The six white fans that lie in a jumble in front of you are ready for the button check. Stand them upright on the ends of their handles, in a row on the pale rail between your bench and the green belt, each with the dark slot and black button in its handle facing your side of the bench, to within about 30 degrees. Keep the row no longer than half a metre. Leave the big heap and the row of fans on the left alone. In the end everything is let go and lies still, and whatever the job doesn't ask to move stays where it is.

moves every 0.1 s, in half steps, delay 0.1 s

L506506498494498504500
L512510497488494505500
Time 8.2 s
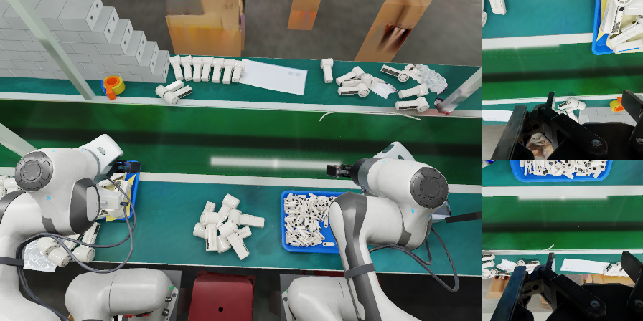C563 R581680335501586551400500502088e564641185 L411684340501588547400498507088e420641191

L529522492477490510500
L541530491467484513500
L557536493461480517500
L567536495459480517500
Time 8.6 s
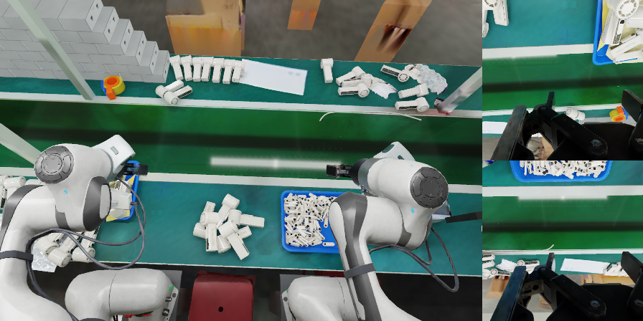C563 R581680335501586551400500502088e564641185 L416688338496593538400494504088e422638194

L552524502469484514500
L558524503471486512500
L564526497471486510500
L567526493471484508500
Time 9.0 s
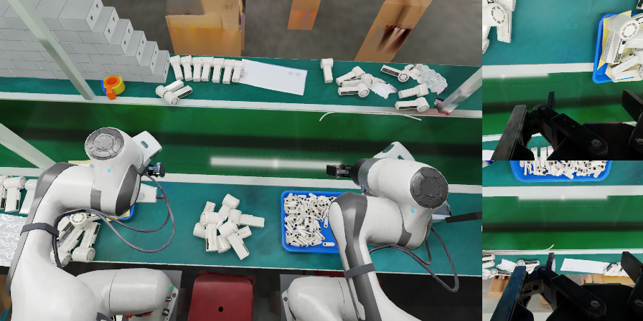C563 R581680335501586551400500502088e564641185 L424694337486596524401486499088e425632201

L577530492471484508500
L583532491471484508500
L587536491469486508500
L591540491469486508500
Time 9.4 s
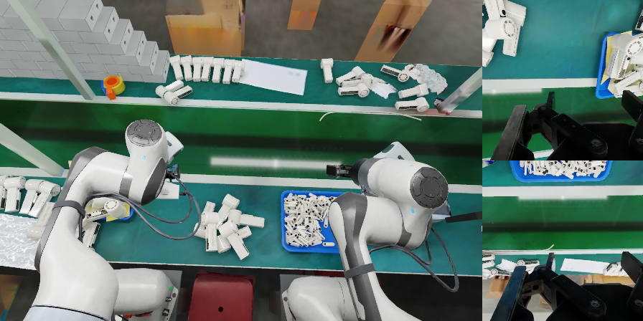C563 R581680335501586551400500502088e564641185 L434700334478597509402479494088e428625210

L593542491469484508500
L593544491469484506500
L573530496476486504500
L570532498476486504500
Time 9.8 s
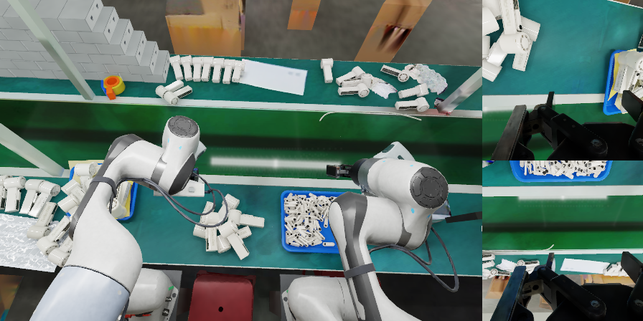C563 R581680335501586551400500502088e564641185 L446708331472596495404472492088e430620222

L571536496476486504500
L579542492471484506500
L565532495478486504500
L567538495476486504500
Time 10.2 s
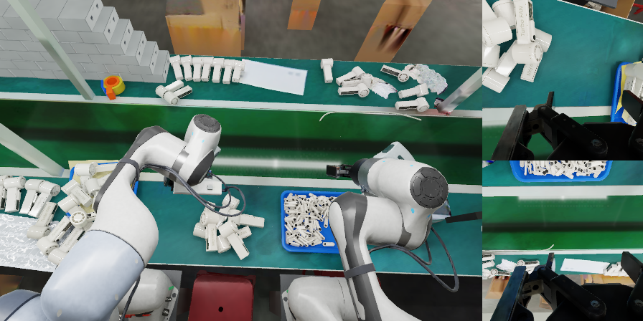C563 R581680335501586551400500502088e564641185 L455714330469594484406467491088e432616235

L567544495473486506500
L571552494471484508500
L573562494469484510500
L570570498467484511500
